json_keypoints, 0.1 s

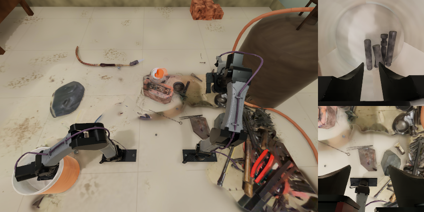R 276 -296 309, 50 0 -87, 2 -100 1, 87. L -100 541 66, -3 38 -92, 99 11 2, 33. Camera -193 19 944, 51 -1 -86, 0 -100 2
{"right": {"points": [215.3, -296.4, 413.2, 274.7, -242.7, 309.0, 276.4, -349.7, 309.8]}, "left": {"points": [-96.7, 494.5, 176.8, -73.2, 543.3, 66.4, -126.3, 537.7, 65.6]}}

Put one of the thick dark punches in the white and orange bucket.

{"right": {"points": [215.3, -296.4, 413.3, 274.6, -242.6, 309.1, 276.4, -349.6, 309.9]}, "left": {"points": [-97.2, 494.4, 191.9, -74.9, 544.0, 81.6, -128.4, 538.3, 81.4]}}
